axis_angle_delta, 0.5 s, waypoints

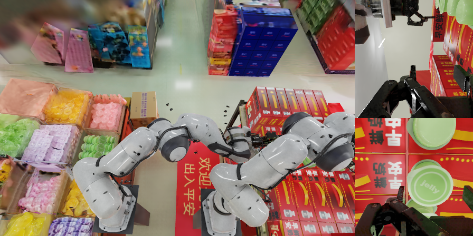R 258 -905 277, 0 1 -100, 100 2 0, 84. L 331 -590 330, 15 -99 -1, 0 1 -100, 59. Camera -142 -35 1321, 51 1 -86, 4 -100 1

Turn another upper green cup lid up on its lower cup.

right position: -0.4 10.1 3.4; rotation: -0.01 0.02 1.00 18.4; gripper: 7.8
left position: 0.0 0.0 0.0; rotation: 0.31 -0.19 -0.93 0.1; gripper: 5.9
